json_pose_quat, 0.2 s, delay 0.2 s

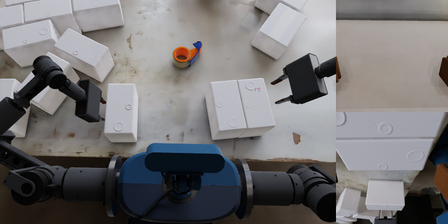R 331 -353 291, -4 48 -88, -100 -8 0, 68. L 300 297 136, 1 -25 -97, 100 3 0, 68. Camera -36 35 1100, 33 0 -94, 2 -100 1
{"right": {"position": [0.331, -0.353, 0.291], "rotation": [0.166, -0.713, 0.656, 0.182], "gripper": 0.068}, "left": {"position": [0.300, 0.297, 0.136], "rotation": [0.091, 0.690, 0.713, -0.086], "gripper": 0.068}}

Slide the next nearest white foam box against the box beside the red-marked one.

{"right": {"position": [0.329, -0.357, 0.295], "rotation": [0.166, -0.713, 0.657, 0.180]}, "left": {"position": [0.300, 0.271, 0.136], "rotation": [0.100, 0.691, 0.711, -0.088]}}
